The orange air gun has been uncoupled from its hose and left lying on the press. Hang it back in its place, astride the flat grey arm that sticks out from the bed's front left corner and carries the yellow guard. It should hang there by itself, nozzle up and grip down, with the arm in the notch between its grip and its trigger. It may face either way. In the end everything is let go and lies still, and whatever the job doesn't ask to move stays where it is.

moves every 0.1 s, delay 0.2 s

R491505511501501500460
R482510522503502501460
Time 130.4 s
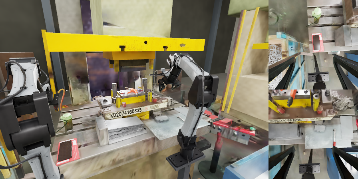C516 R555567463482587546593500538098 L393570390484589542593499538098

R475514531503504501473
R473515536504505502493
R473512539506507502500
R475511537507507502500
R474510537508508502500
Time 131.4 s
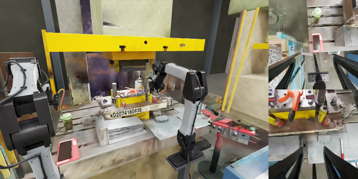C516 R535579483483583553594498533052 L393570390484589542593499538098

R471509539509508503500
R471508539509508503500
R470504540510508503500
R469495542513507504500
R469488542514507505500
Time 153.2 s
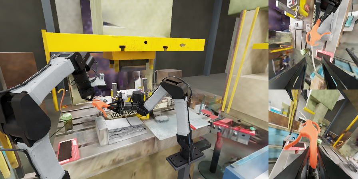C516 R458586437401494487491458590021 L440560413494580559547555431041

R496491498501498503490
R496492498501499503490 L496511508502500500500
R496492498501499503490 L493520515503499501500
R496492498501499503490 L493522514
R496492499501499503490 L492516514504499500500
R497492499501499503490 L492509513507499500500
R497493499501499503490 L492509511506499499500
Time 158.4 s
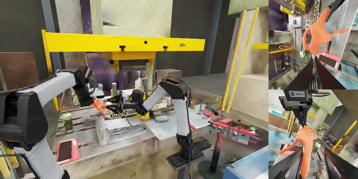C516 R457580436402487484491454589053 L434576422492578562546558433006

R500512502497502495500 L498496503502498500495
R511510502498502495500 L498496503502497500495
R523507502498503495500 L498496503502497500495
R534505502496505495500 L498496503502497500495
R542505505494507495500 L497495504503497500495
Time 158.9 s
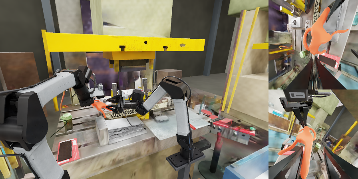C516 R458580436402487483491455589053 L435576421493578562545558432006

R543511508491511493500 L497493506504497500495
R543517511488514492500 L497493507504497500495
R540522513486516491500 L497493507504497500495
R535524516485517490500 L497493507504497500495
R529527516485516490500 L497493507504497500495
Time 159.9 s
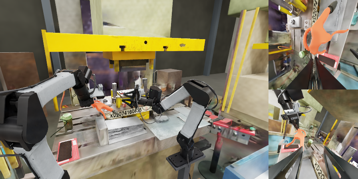C516 R483572440401485507513462592053 L435576421493579561545557432006

R513530509490508491500 L498495504503498500495
R512532509490508490500 L498496503
R512532508490508490500 L498496503
R512531508490507491500 L498497502
R510531507490506491500 L498497502
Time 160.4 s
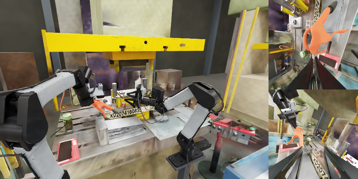C516 R487571442402486515519466592053 L435576422493577563546559433006

R507532507491505491500 L498497502
R504532505491504491500 L498497502
R504532505492504492500 L498497501
R504531505492504492500 L498497501
R504530504492503492500 L499498501
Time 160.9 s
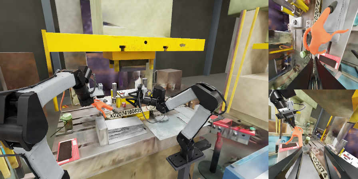C516 R489571443402487518521468592053 L435575422493577563546559433006

R504529504493503492500 L499498501
R504529504493503492500 L499498501
R504529504493503492500 L499498501
R503529503493503492500 L499498501
R503529503493503492500 L499498501
R503525503494503493500 L499498501
R503521503495502494500 L499498501
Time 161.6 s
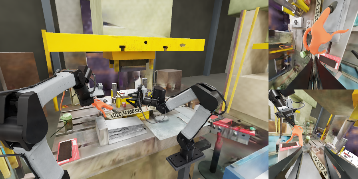C516 R489573443402488519522469593053 L435575422492577563546559434006

R503520502496502494500
R502520502496502495500
R502520501496502495500
R502520501496502495500
R502519501496502495500
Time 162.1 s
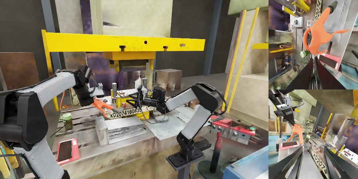C516 R490574444402490520522470593053 L434575422492577564547559435006

R502518501496502495500
R502518501496502495500
R502518501496502495500
R502518501496501495500
R501518501496501495500
R501516501497501495500
R501514501497501496500
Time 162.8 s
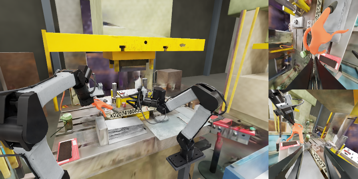C516 R490575444403491520522471593053 L434575422492577564547559435006

R501513501498501496500
R501513501498501496500
R501513501498501496500
R501513501498501496500 L488495491500497504495
R501512501498501497500 L476490484500494508495
R501512501498501497500 L468487478500493511495
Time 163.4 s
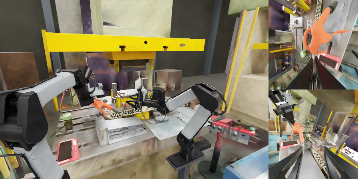C516 R490576444402492520522471593053 L434575422492577564547560435006

R501511501498501497500 L462486472498492514495
R501509501499501497500 L461488470497492515495
R501509501499501497500 L465491472496493515495
R501508501 L463494471495493516495
R501508501 L461496469493493517495
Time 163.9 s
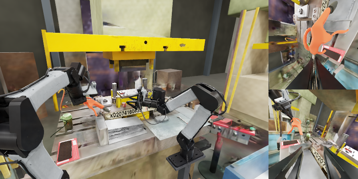C516 R490577444402493521522472594053 L423569416477573564547567442006

R501507501 L466499473493493515495
R501507501 L465505471491492517495
R501507501 L464511470489492518495
R501507501 L470513474489494516495
R501507501 L468514473488492517495
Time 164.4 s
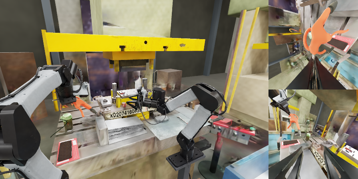C516 R490577444402493521522472594053 L410565407459568561541573446006

R501507501 L467514473488492519495
R501506501 L463519470486490521495
R501504500 L461519469486489522495
R501502500 L463517471486489522495
L464516472486489522495
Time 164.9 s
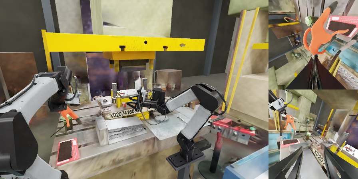C516 R490579444402495521522472594053 L399570397440565548533574441006

L465517472486488522495
L466518472485488522495
L469521473485488521495
L471522475485489520495
L475526478486490517495
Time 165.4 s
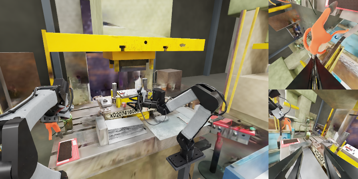C516 R490579444402495521522472594053 L387579387422555530525571435006

L478529481486491515495
L482533485487493511495
L486534487488495508495
L490523490491496506495
L493522491492497504495
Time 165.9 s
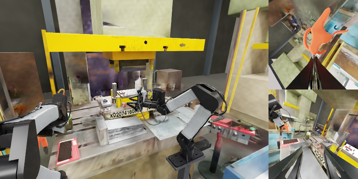C516 R490579444402495521522472594053 L380592381413547516522565427006

L494522492492498502495
L495526490491498501495
L496523490490498501495
L498521490490499500495
L499519491491500500495
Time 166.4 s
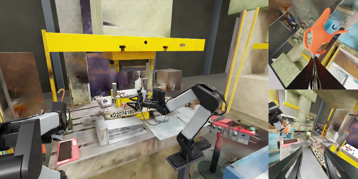C516 R490579444402495521522472594053 L378600380412546513523564426006

L499519490491500499495
L500520489491500499495
L500518490491500499495
L500518490491500499495
L500518489491500499495
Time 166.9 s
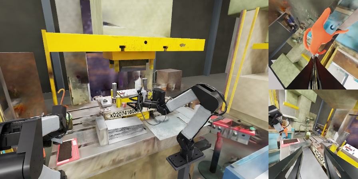C516 R490579444402495522522472594053 L378604379413547512523562425006

L500516490491500499495
L500514491491500499495
L500511492492500500495
L500510492492500500495
L500511491492500500495
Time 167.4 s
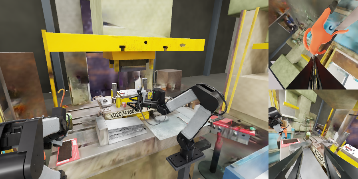C516 R490579444402495522522472594053 L378607378413548512524561424006

L500511491492499500495
L500511491492499500495
L500510491492499500495
L500510491492499500495
L500510491492499500495
L500510491492499500495
L500510491492499500495
L500509491492499500495
L500507492493499500495
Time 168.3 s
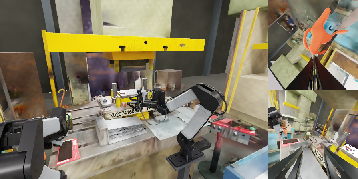C516 R490579444402495522522472594053 L378607378413548512524561424006

L499503493495499501495
L499501494496499501495
L499501494496499501495
L499501495496499501495
L499501495497499501495
L499501495497499501495
L499500495497499501495
L499500495497499501495
L499500495497499501495
L499500495497499501495
L499500495497499501495
L499500495497500501495
L500500496
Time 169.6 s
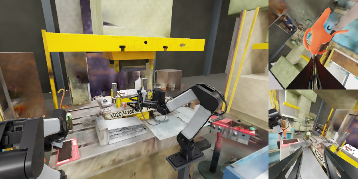C516 R490579444402495522522472594053 L378609377414550510524557422006

L500500497
L500499498
L500498499
L500498499
L500501498
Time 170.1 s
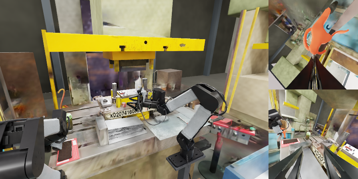C516 R490579444402495522522472594053 L378610376414550509524555420006

L500503496
L501504496
L500503497502499501495
L500502498504499501495
L500501499504499501495
L500501498505499501495
L499502498505499501495
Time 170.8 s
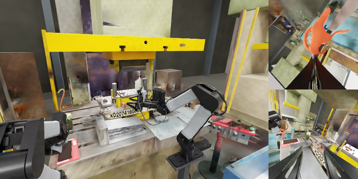C516 R490579444402495522522472594053 L379613374414551507524553419006

L499502499505499501495
L500503499505500501495
L500503501505500500495
L500502501505500500495
L500502501505500500495
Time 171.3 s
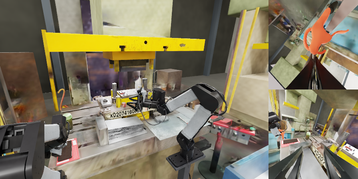C516 R490579444402495522522472594053 L379616372414551507525553419006

L501504501505501500495
L501504502505501500495
L501504502504501500495
L500505504504501500495
L500504504504501500495
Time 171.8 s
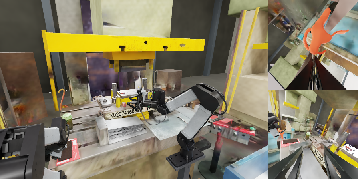C516 R490579444402495522522472594053 L379618370414550507526554420006

L500505504504501500495
L500506504504501500495
L500505504504501499495
L500506504503501499495
L500507504503502499495
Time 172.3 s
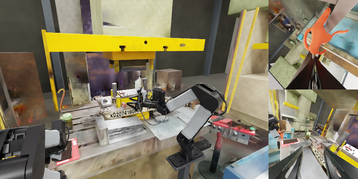C516 R490579444402495522522472594053 L379620369414550507525555421006

L501508505502502499495
L501509505
L501510505
L501508504
L501508504
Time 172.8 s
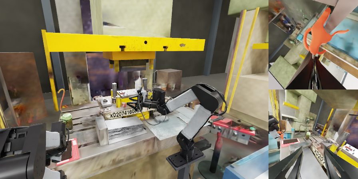C516 R490579444402495522522472594053 L379622369413549507525556421006

L501509504
L501510504
L501510504
L501510504
L501510503
